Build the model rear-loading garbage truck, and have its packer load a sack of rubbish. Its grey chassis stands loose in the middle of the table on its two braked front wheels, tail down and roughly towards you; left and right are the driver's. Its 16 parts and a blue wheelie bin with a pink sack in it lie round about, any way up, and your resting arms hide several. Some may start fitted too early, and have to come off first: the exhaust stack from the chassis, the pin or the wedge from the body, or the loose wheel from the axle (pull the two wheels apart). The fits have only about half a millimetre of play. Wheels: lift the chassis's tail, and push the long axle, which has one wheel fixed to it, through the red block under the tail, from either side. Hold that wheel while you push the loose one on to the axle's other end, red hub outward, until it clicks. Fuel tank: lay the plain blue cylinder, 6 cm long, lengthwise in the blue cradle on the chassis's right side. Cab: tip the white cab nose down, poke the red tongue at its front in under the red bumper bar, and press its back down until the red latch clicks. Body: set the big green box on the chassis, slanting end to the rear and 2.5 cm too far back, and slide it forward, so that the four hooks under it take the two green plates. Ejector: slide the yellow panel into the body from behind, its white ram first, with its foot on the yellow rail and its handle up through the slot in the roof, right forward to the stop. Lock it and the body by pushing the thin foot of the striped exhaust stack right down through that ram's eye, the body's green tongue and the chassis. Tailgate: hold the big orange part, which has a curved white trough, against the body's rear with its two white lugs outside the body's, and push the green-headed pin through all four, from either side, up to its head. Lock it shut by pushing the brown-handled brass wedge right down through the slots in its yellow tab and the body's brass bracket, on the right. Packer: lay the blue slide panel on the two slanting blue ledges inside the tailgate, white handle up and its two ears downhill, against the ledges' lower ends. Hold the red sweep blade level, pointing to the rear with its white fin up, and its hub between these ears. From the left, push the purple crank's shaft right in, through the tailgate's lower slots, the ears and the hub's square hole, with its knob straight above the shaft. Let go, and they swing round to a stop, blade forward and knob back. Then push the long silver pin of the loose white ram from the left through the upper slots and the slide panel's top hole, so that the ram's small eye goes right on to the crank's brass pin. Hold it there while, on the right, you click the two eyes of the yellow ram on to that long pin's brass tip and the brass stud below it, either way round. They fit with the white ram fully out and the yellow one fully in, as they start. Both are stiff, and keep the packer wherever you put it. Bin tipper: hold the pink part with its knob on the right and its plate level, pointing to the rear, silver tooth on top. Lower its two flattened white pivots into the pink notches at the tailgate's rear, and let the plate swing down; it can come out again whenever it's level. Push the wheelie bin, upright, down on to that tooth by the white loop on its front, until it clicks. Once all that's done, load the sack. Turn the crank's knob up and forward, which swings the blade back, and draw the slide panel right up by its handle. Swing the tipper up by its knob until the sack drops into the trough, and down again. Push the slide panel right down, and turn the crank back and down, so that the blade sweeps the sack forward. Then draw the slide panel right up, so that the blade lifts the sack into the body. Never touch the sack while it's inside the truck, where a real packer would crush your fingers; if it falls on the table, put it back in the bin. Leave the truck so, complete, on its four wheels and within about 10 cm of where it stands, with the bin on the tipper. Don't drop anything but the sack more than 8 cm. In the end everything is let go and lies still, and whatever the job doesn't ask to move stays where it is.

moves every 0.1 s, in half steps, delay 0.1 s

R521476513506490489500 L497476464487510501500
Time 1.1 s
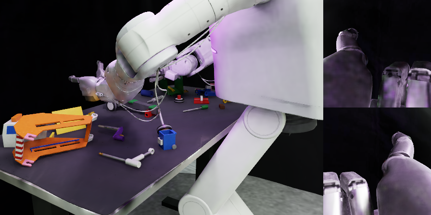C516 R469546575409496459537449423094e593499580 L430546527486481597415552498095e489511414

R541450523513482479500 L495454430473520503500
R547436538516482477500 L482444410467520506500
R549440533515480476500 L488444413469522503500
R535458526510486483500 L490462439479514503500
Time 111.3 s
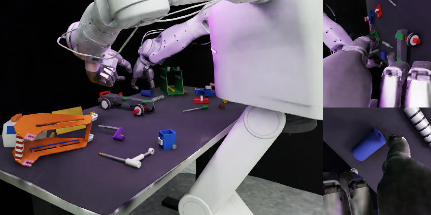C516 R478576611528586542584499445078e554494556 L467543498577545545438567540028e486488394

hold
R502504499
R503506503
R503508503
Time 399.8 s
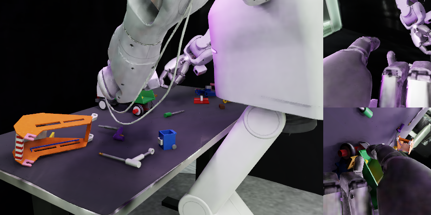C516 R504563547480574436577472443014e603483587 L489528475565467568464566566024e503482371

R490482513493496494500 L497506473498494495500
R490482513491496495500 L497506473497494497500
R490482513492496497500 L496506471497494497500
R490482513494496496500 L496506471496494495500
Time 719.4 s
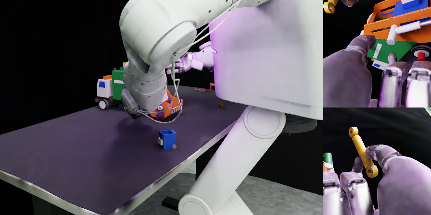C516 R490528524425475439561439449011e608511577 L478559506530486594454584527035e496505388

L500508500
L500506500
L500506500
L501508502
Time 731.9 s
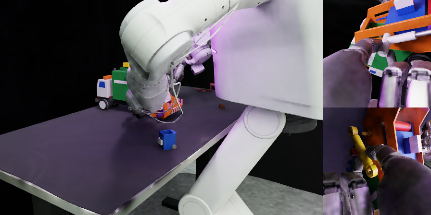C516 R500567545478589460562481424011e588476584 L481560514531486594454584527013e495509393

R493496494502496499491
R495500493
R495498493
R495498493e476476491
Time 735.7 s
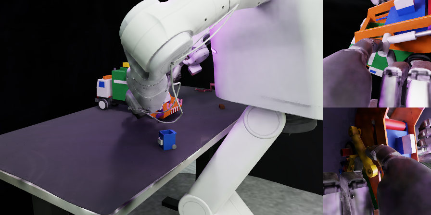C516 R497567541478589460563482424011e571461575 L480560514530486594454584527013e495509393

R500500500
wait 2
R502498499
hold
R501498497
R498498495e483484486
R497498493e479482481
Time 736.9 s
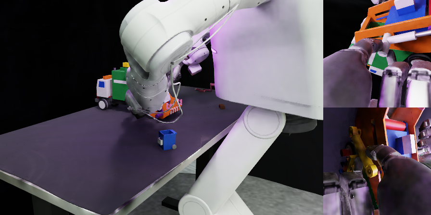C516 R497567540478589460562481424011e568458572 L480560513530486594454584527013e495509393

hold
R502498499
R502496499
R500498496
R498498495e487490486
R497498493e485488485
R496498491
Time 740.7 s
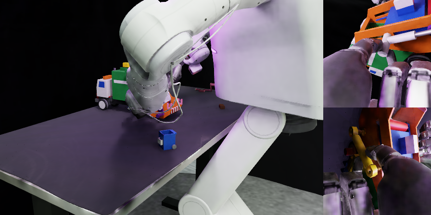C516 R498566542479589460564482426011e566455570 L481560514531486594454584527013e495509393

R498500496
R498500496
R498500495
R498500495
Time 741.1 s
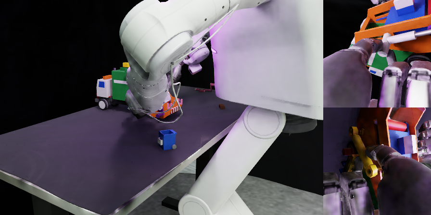C516 R497566541479589460564482426011e566455570 L481560514531486594454584527013e495509393

R496500495
R496500495
R498500495
R498500495
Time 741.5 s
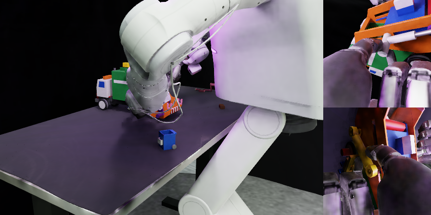C516 R497566541479590460564482426011e565455569 L480560514531486594454584527013e495509393

R500500500
hold
hold
hold
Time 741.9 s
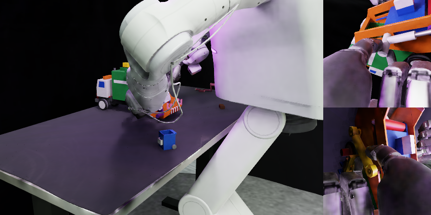C516 R497567541479589460564482425011e565455569 L480560514531486594454584527013e495509393

hold
R498500496
R498500495
R495500493
R500500500
R500500500
hold
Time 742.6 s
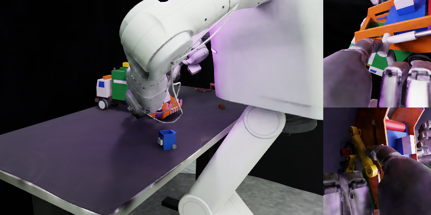C516 R497567540479589460564482425011e565455569 L480560513530486594454584527013e495509393

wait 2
R502498499
hold
R500498496
R498500495
R497500493
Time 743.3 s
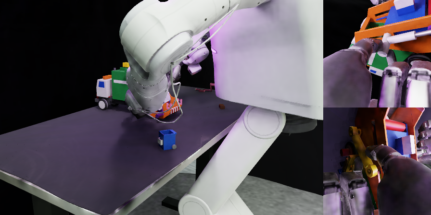C516 R497567540479590461564482425011e565455569 L480560513530486594454584527013e495509393

R496498491
R500500500
R500500500
hold
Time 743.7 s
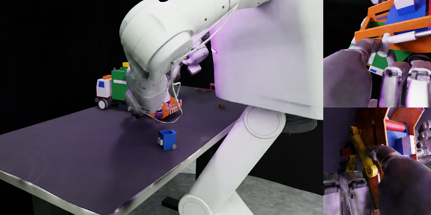C516 R497567540479590461564482425011e565455569 L480560513530486594453584527013e495509393

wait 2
R502498499
R502496499
R501498497
R498498495
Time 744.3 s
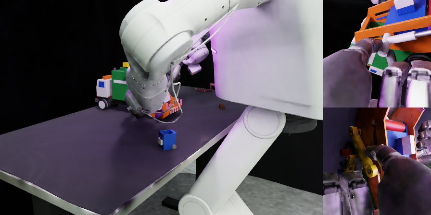C516 R497566540479590461564482425011e565455569 L480560513530486594454584527013e495509393

R497498493
R496498491
R496498491e488494488
R495498489e488494488
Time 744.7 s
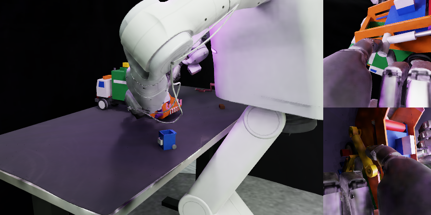C516 R497567540479590461563482425011e564455569 L480560513530486594453584527013e495509393

R500500500500500500491 L505500502
R500500500 L505500502
R499498498 L507500501
L507500501
L505500502
R503500501 L505500502
R503500503 L507500501
L505500502
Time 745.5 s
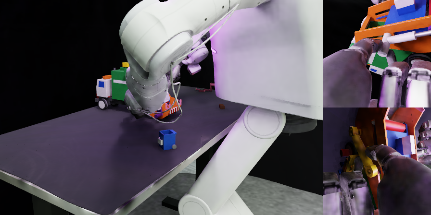C516 R497567540479590461563482425011e564455568 L480560513530486594453584527013e495509393

R503498503 L505500502
R505498507 L504500500
R504500505
R504500505
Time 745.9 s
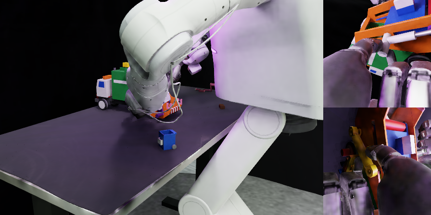C516 R497566541479590461563482425011e564454568 L480560514530486594454584527013e495509393

R505500507
R504502505
R504502505
R505500507
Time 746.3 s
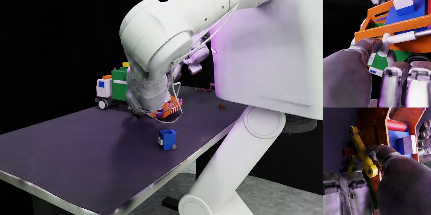C516 R498566541479590461564482425011e565454568 L480560514531486594454584527013e495509393

R504500505
hold
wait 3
R502500504
R501500506500498500491
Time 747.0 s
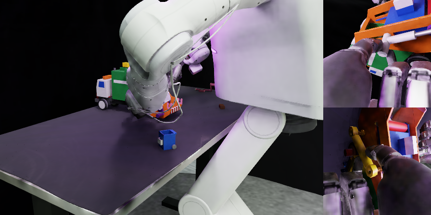C516 R498566542479590461563482425011e565454569 L480560513531486594454584527013e495509393

R500500504498496501491
R500500504
hold
hold
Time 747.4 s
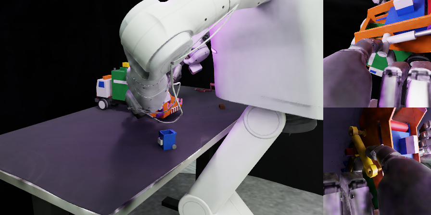C516 R498566543480589460565481426011e566454569 L480560513531486594454584527013e495509393

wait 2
R499500498
R498500496
R498500496
R496500495
R496500495
R498500496
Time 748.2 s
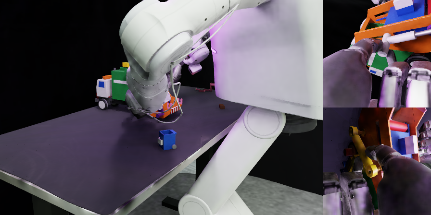C516 R498566542480589460565481426011e565454569 L480560513531486594454584527013e495509393

R498500495
R495498493
R497498497
R497500497
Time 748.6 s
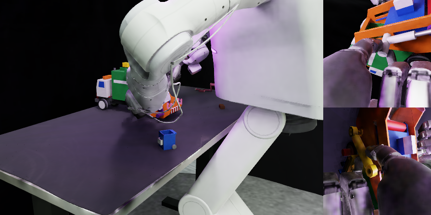C516 R497566541480589460565481426011e565454569 L480560513531486594454584527013e495509393

R497500493
R498500495
R500500500
R500500500
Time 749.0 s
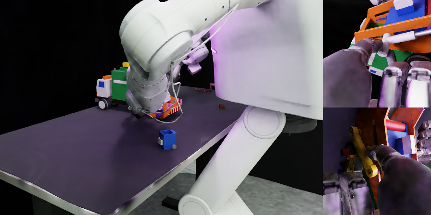C516 R497566541480589460565481426011e564455568 L480560513530486594454584527013e495509393

hold
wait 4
R498498496
R498498495
R497500493
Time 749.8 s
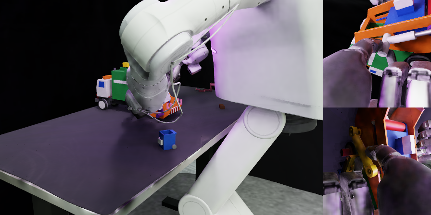C516 R497566541480589460564481426011e564455568 L480560513531486594454584527013e495509393

R497500493
R500500500
hold
hold
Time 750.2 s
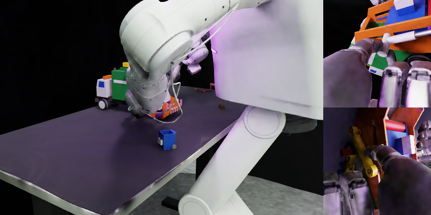C516 R497567540480589460564481426011e564455568 L480560513530486594454584527013e495509393

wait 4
R498498496
R498500495
R497500493
R497498493
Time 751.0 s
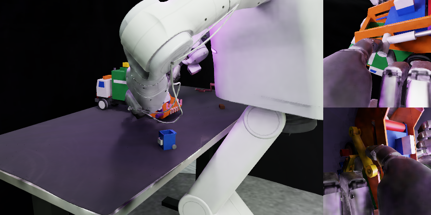C516 R497567540480589460564481426011e564455568 L480560513530486594454584527013e495509393

R500500500
hold
hold
hold
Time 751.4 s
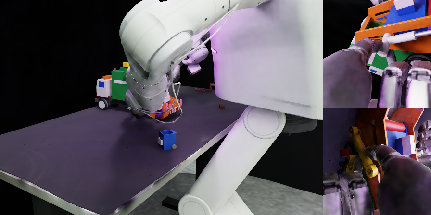C516 R497567540480589460564481426011e564455568 L480560513530486594454584527013e495509393

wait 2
R502498499
R499498498
R498498495
R497498493
R497498493
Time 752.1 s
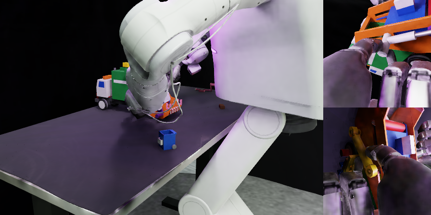C516 R497567540480590460564481426011e564455568 L480560513530486594454584527013e495509393

R500500500
hold
hold
hold
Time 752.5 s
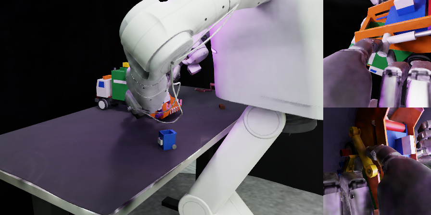C516 R497567540480589460564481426011e564455568 L480560513530486594454584527013e495509393

hold
R500500500
R503500503
hold
R502500504
R502500505
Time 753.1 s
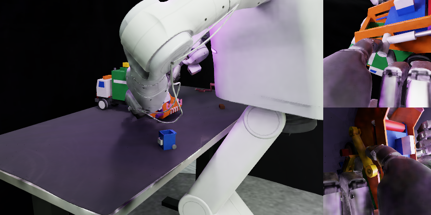C516 R497566540479589460565481426011e564455568 L480560513530486594454584527013e495509393

R504500505
R505500507
R505502507
R502502505
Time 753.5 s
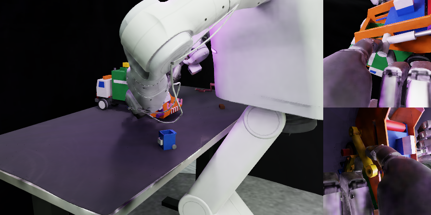C516 R498566541479589460565482426011e565454569 L480560513531486594454584527013e495509393

R502500505
R505500507
R504500505
hold
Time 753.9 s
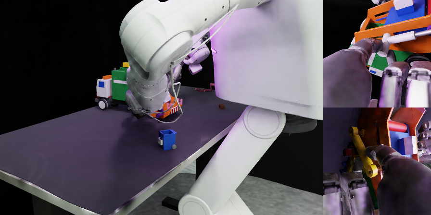C516 R498566542480589460565481426011e565454569 L481560513531486594454584527013e495509393

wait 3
R501502502
R500502504
R500500504
R500500504500498500491
hold
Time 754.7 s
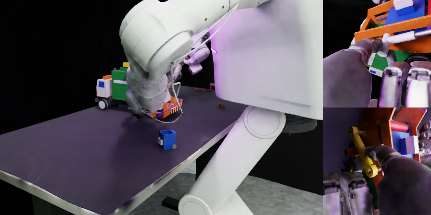C516 R498567543480589460565481426011e566454569 L480560513531486594454584527013e495509393

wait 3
R499500498
R498500495
R498500495
R498500495
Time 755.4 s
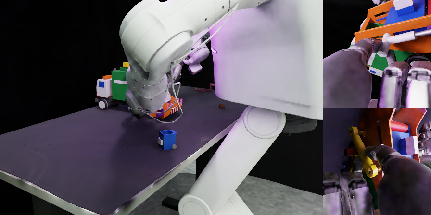C516 R498567542480589460566481427011e565454569 L480560513531486594454584527013e495509393

R496500495
R497500497
R498500496
R498500495
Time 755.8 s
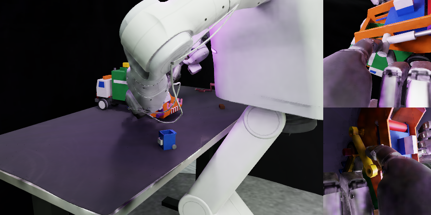C516 R497566542480589460565481427011e565454569 L480560513531486594454584527013e495509393

R498500495
R498500495
R495500493
R500500500
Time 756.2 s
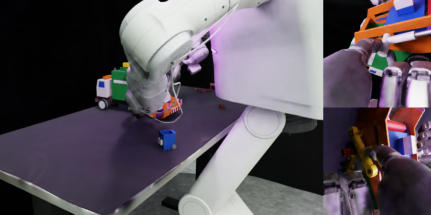C516 R497567541480589460565481426011e565455569 L480560513530486594454584527013e495509393

R500500500
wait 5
R498500496
R498500495
R498498496
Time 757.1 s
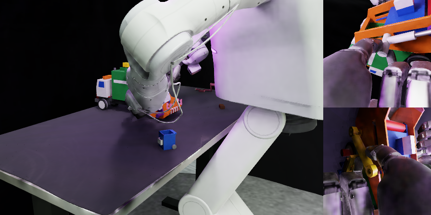C516 R497567540480589460565481427011e564455568 L480560513530486594454584527013e495509393

R498500495
R497500493
R500500500
R500500500
